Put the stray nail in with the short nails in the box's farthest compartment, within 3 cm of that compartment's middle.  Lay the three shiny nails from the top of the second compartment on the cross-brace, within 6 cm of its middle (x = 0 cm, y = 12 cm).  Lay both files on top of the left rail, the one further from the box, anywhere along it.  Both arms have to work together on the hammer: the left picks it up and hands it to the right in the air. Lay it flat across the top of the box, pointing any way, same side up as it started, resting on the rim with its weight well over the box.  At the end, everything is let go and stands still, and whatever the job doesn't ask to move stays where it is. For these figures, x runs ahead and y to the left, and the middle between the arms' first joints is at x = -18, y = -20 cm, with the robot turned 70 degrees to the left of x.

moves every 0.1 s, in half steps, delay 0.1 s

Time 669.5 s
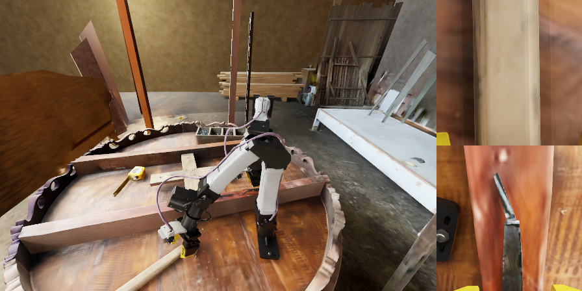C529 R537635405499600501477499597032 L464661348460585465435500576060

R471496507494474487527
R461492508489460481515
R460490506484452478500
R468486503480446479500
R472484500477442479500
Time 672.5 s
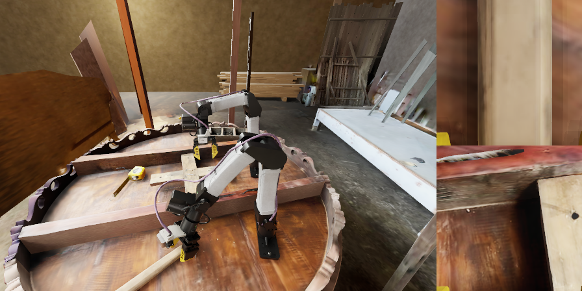C529 R486617431512572432401501484059 L463663346461585464433501574060

R493470493478486512500
R491470497478488512500
R490472500477490510500
R491474497477490510500
R491474497479490509500
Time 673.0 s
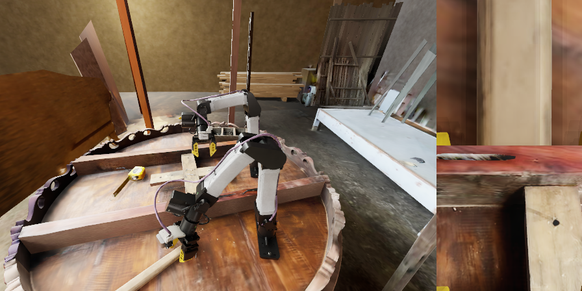C529 R484615433509569428403490478059 L462663346460584464433500574060

R495476493481492505500
R496478490482494501500
R500480488486496498500
R502482488487496496500
R500484488487498494500
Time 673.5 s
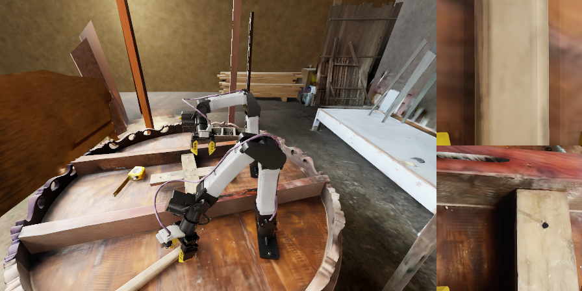C529 R483614434508567426404485476059 L462663346460584464434500575060

R500484488487498494500
R500490490489498494500
R501496492493498493500
R501500496495500497500
hold
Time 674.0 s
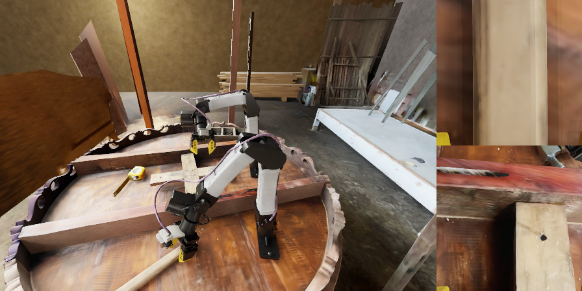C529 R483612433510563423404486476059 L462663346460584465434500575060

hold
hold
hold
hold
L502502500500500500460
L502502500500500500460
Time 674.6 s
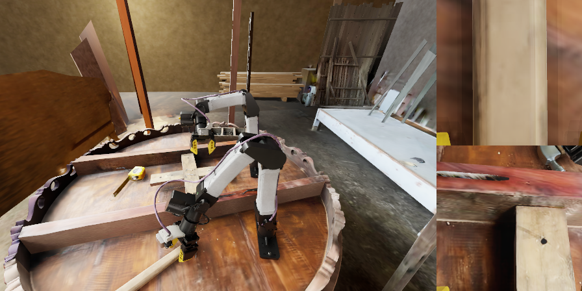C529 R483612432510562423404486476059 L462663346460584465434500575041

L502502500500500500460
L502502502502500500470
L502502502502500500470
L502502502502500500470
hold
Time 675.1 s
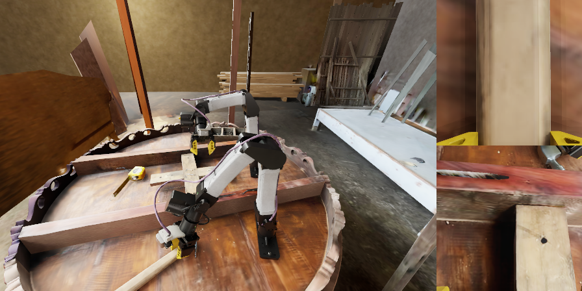C529 R483613432510562422404485476059 L462663346460584464434500575031

hold
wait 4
L502468500
L502434500
L503402504500502500490
L495374505496506503490
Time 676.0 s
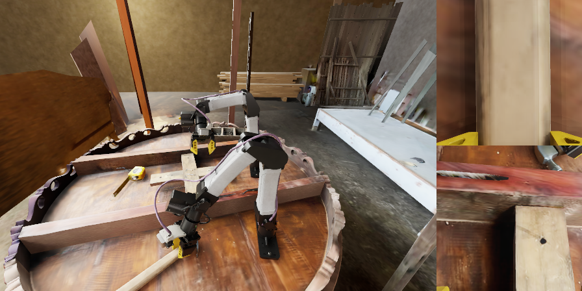C529 R483612432510562422404485476059 L465661347464587467435501576031

L484374515494520511490
L482384525490534516490
L488408538488544514490
L489420544488550512490
L487428549488554512490
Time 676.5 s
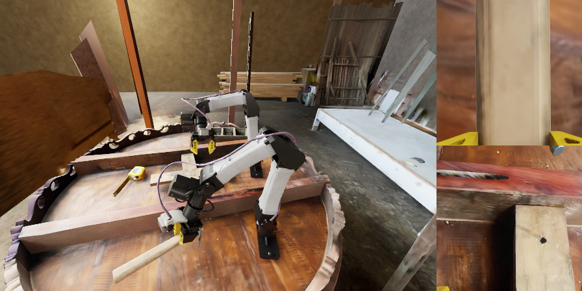C529 R483612432510563423404485476059 L466647352457586474448500585031

L489430548488556514490
L491434548486556514490
L492436550486558514490
L492438550488558514490
L494438550488558514490
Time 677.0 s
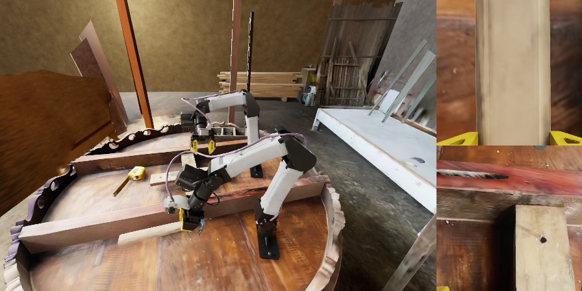C529 R483612432510563423404485476059 L468641360450586487479502598031

L496438551488558514490
L496438553488558514490
L496438553490558514490
L496436553490558516490
L496432553493558517490
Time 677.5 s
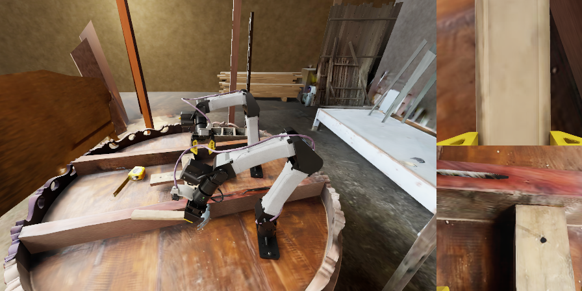C529 R483612432510563423404485476059 L472639368451587501511506599031

L494424554493560521490
L497422555494560523490
L497420555496560525490
L497420557496560525490
L499420557498562525490
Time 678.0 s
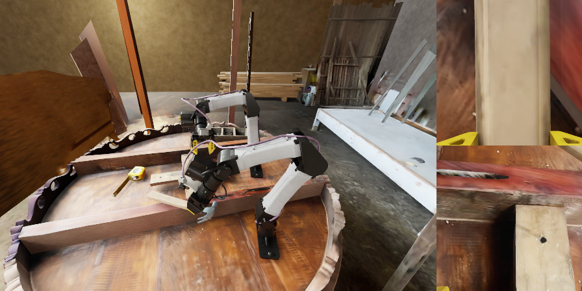C529 R483612432510563423404485476059 L477635376453587515543507590031

L501422559498562525490
L507424558498562525490
L511426559500562524490
L513428559501562522490
L515432558501562522490
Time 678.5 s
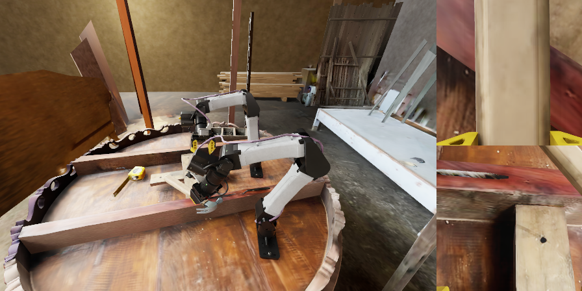C529 R483612432510563423404485476059 L481631384460587529570509571031

L517434558501562520490
L519440556503560518490
L516444550505554517490
L513448545504546515490
L506454536506534515490
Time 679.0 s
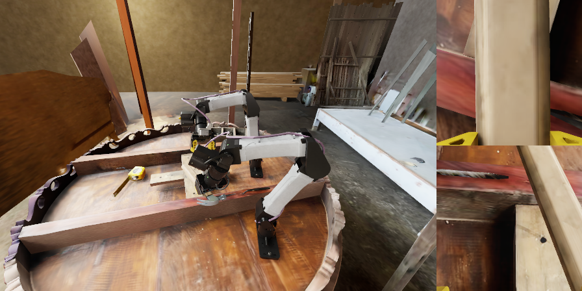C529 R483612432510563423404485476059 L487628390469587539588511547031

L503454534506530513490
L501454532506528513490
L501454534506530513490
L504454536508530513490
L504456536508530513490
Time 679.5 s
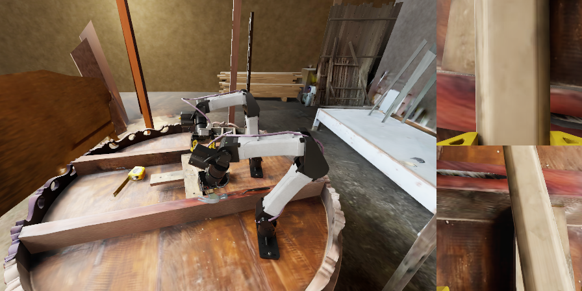C529 R483612432510563423404485476059 L489628393475587541593510535031

L503456532508524513490
L498456529508518513490
L494458525510514513490
L492456524510512513490
L491458522510510513490
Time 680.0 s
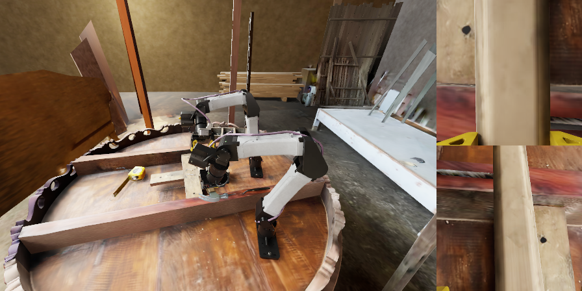C529 R483612432510563423404485476059 L491628394478588543595510529031

L489458522510508513490
L491464520508508513490
L496476513505506509490
L499486506503502506490
L498492500
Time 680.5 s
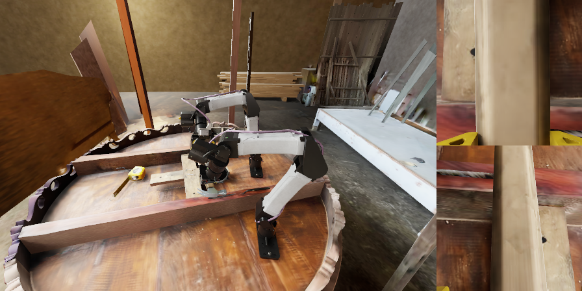C529 R483612432510563423404485476059 L490623397476585547596513525031

L498494500
L498496500
hold
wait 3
R501514478
R501530457
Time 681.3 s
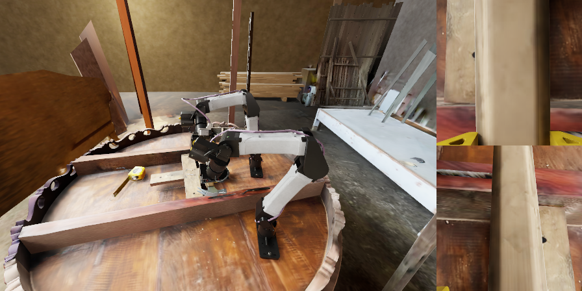C529 R483613432510563423404486476059 L490622397475584548596514525031

R498526462
R495522454499500504500
R487516457499502508500
R491522455499500506500
R490512465499500508500
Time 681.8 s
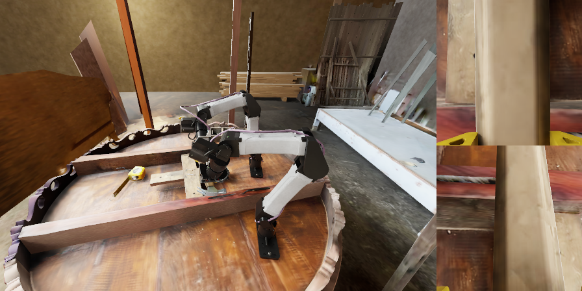C529 R485620425513563423404490475059 L490622397475584548596514525031

R487510472497502509500
R488510476497502509500
R492510473499502508500
R492506473497500509500
R492502475497500509500
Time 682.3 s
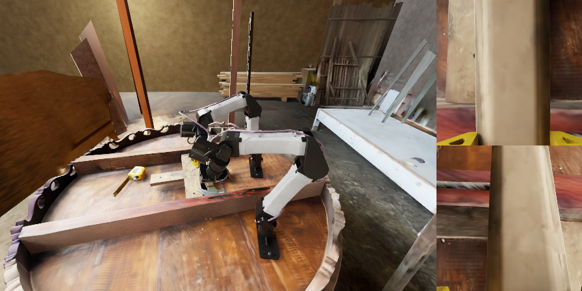C529 R485623421512563424404490476059 L490622397475584548596514525031

R493502479497500509500
R493504479497500509500
R493504479499500508500
R493500483499500506500
R494498489499500506500
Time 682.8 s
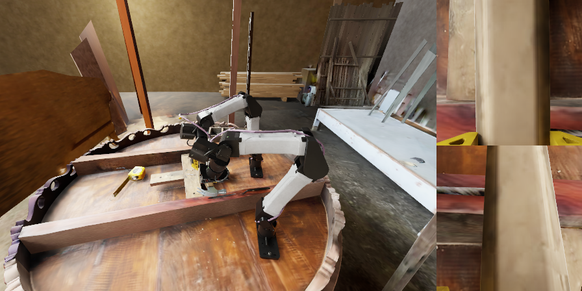C529 R485625418512563423404489476059 L489623397475585547596515526031

R495498491
R495498493499500506500
R495498493499500506500
R495498495
R497498496
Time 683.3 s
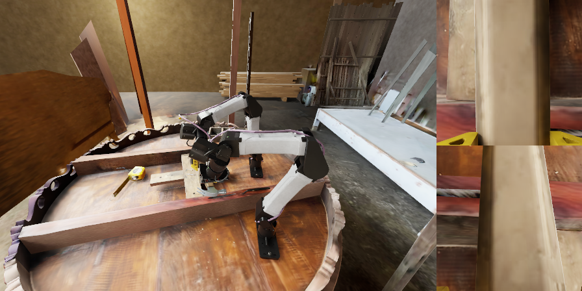C529 R484625417510563423404487476059 L489623397474585546596515526031

hold
hold
R500498498500498500460
R500498500500500500460
R500498500500500500460
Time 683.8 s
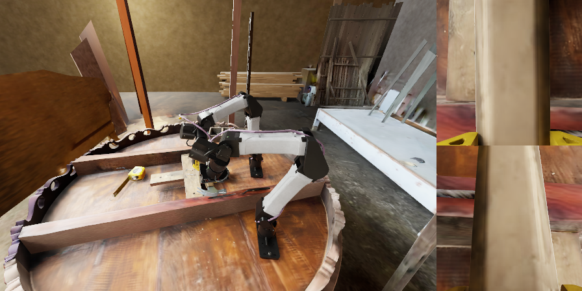C529 R484625417510563423404486476036 L490623397475585547596515526031

R500498500500500500465
R500498500500500500465
R500498500500500500465
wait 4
L500500500502502500528
L500500500502502500528
L500500500500500500524
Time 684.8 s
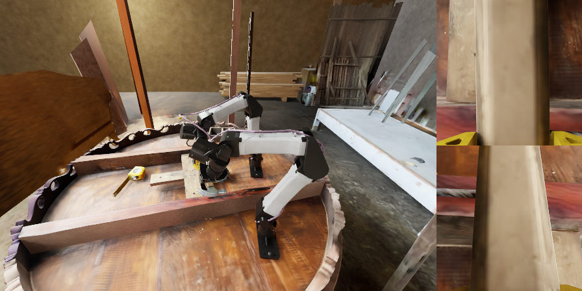C529 R484626418509566426404487477036 L489620399473582550596516525057

R501488492492498499490 L507518491493498495500
R502484488488496500490 L510528484490496489500
R502484488488496500490 L510528484490496489500
R502484488488496500490 L518502471490498489500
R502484488488496500490 L524476460491498491500
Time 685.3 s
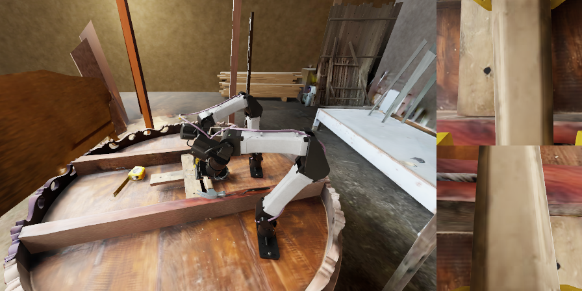C529 R484626419509567426404487477036 L489620398473582551596516524057

R502486490490496500490 L526446449493498493500
R501490492492498499490 L529426451
R499494494 L527448467
R498496498 L528480487499506492500
L524502500500506490500
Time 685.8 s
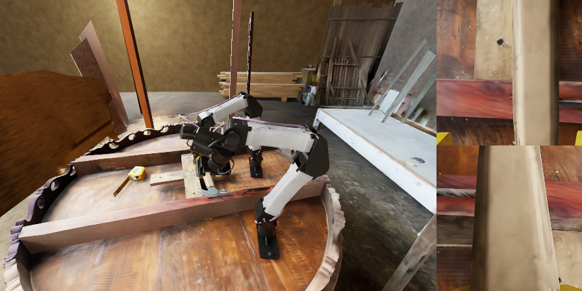C529 R485625417510563423404487476036 L492609390471584547595518526057

L514504502503504491500
L509502503503502495500
L505500503
hold
hold
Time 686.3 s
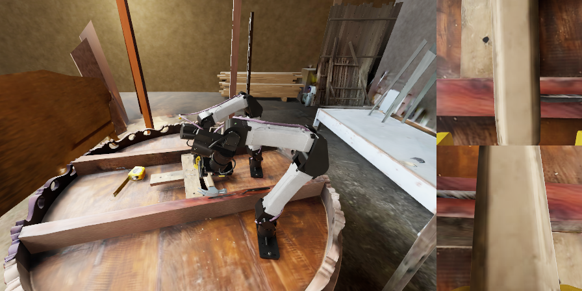C529 R485625417510563423404487476036 L493610390475584548596515524057

hold
hold
hold
R495500505
R486500516500506500490
R471500535502514500490
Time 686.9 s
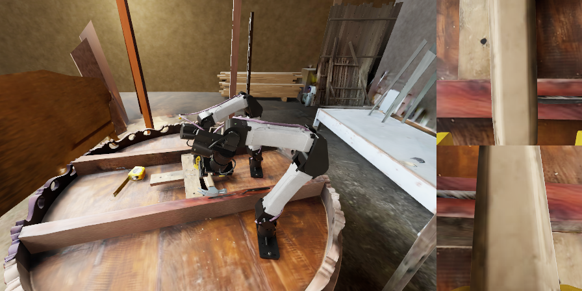C529 R484624417510563423404487476036 L493610390475584548596514524057

R455502560502522498490
R442502584502530498490
R436502605501536496490
R434504624501542496490
R437504641501548494490
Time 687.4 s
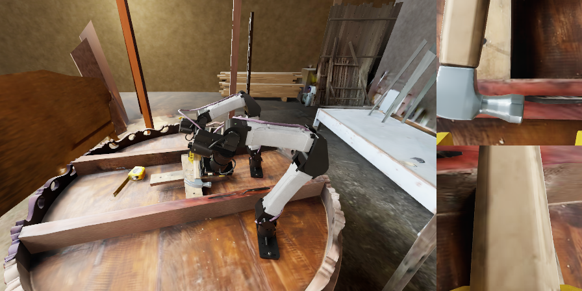C529 R472624435493563423401486498036 L493610390475584548596514524057

R446506660501552492490
R457508675500556490490
R471508689498558490490
R489508698498560488490
R506508704496564488490
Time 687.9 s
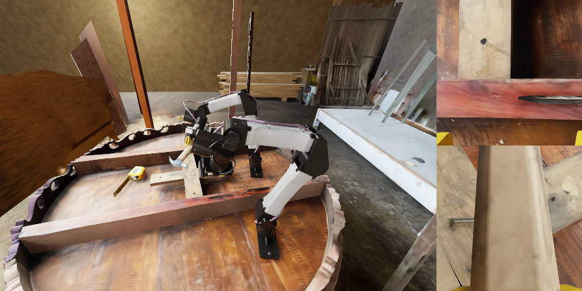C529 R462625474463563432409489540036 L493610390475584548596514524057

R528508704496564488490
R550508701494564489490
R569508696492564489490
R586508685492564489490
R602510670491562491490
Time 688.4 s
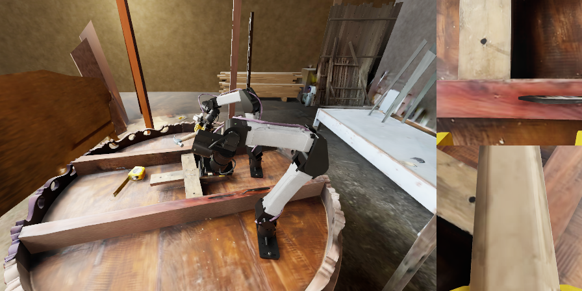C529 R472625519436564457439492579036 L493610390475584548596514524057

R615510652491560491490
R622510635489558494490
R625510616489554494490
R624510596489550494490
R619510576487544496490
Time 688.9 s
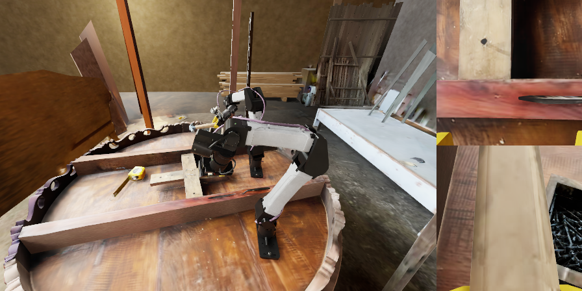C529 R497625550425564486478495597036 L493610390475584548596515524057

R609510560487540496490
R596508546488534498490
R580508530490528498490
R560506519490520498490
R535506507490512500490
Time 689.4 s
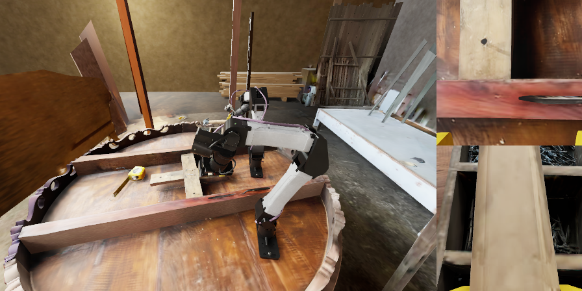C529 R518625563424565505504497600036 L493610390475584548596515524057

R515506496490504500490
R505508491492502499490
R502508490492500499490
R501508492492500499490
R501506492492500499490
R500506490492500499490
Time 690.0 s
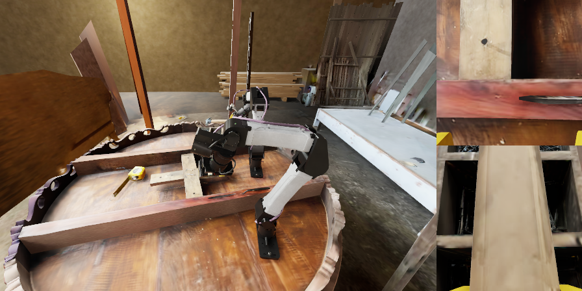C529 R520625563424565506506498600036 L493610390475584548596515524057

R501506492494500499490
R501504494
R501504496
R502504498
hold
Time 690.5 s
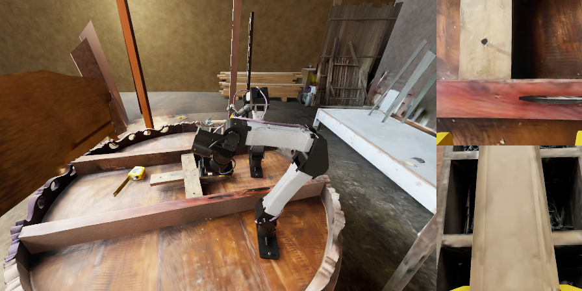C529 R520626562424565504506501600036 L493610390475584548596515524057

R500526500
R500546500
R500558500
R502550500
R501540504
R501532504
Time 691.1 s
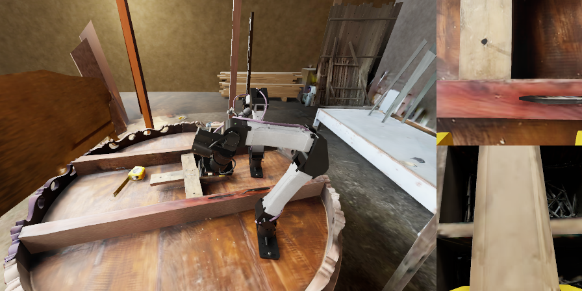C529 R520633562424565503506503600036 L493610390475584548596515524057

R500534502
R500534500
R500532502
R500530502
R502530500
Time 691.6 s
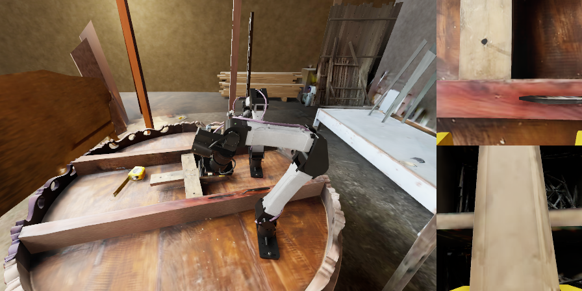C529 R520637562424565504506502600036 L493610390475584548596515524057

R502530498
R502524498
R500518498
R500512498
R502512498
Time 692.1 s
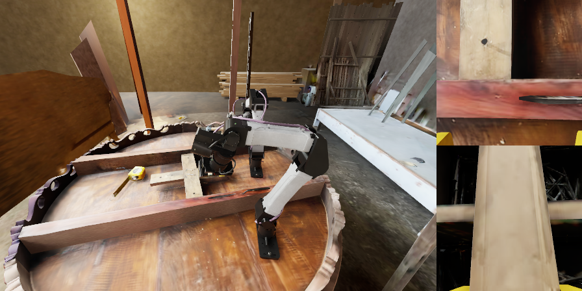C529 R520640562424565504506501600036 L493610390475584548596515524057

R501512496
R501512496
R499510496
R500506500
hold
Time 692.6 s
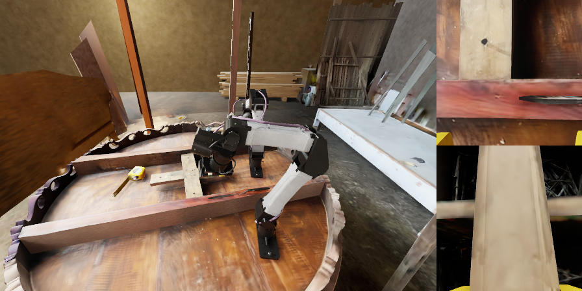C529 R520641562424565504506501600036 L493610390475584548596515524057

R502502500500500500523
R502502500500500500523
R502502498498500498521
R508510499498500490500
R510514498498500488500
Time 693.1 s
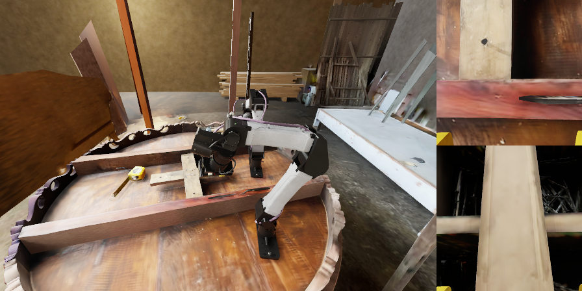C529 R518639562421561504506501600057 L493610390475584548596515524057

R512514498498502488500
R528492498498502488500
R542468497496502490500
R542438497499500494500
R536420496
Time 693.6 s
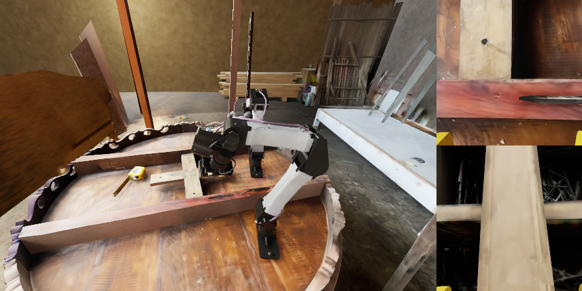C529 R523636563423564505507500600057 L493610390475584548596515524057

R518442485
R507466481495496497500
R503484479
R502488488
R503490493
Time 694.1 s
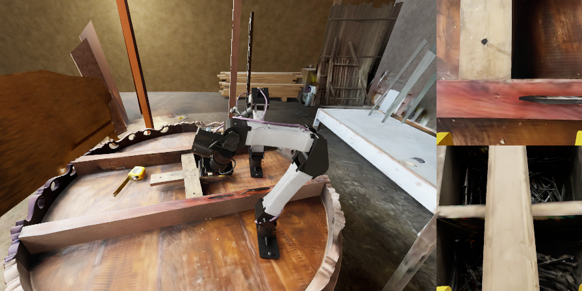C529 R525630562423564503506502600057 L493610390475584548596515524057

R504488497
R502490498
R502490498
R500494498
hold
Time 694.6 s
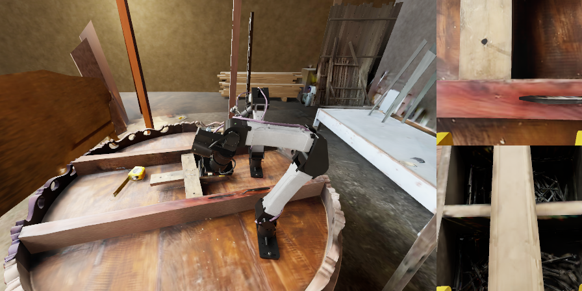C529 R525629562424565503505502600057 L493610390475584548596515524057

hold
hold
hold
hold
hold
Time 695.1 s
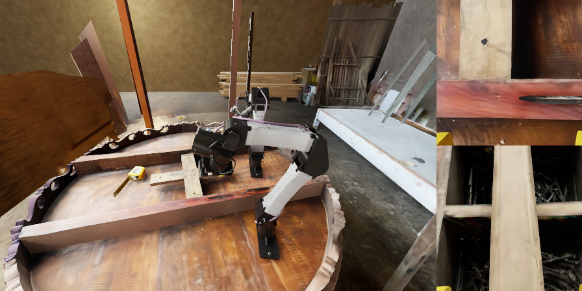C529 R525628561424565503505501600057 L493610390475584548596515524057

hold
hold
hold
hold
hold
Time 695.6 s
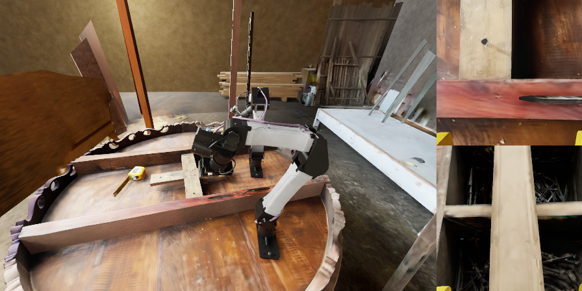C529 R525628561424565503505501600057 L493610390475584548596515524057

hold
hold
hold
hold
hold
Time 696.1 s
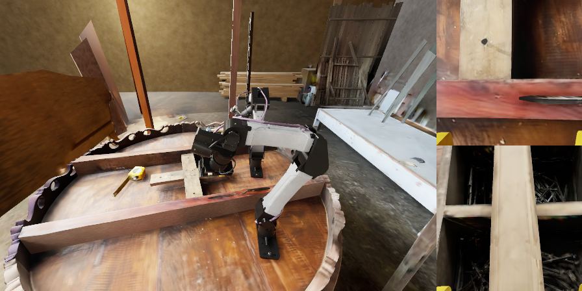C529 R525628561424565503505501600057 L493610390475584548596515524057

done
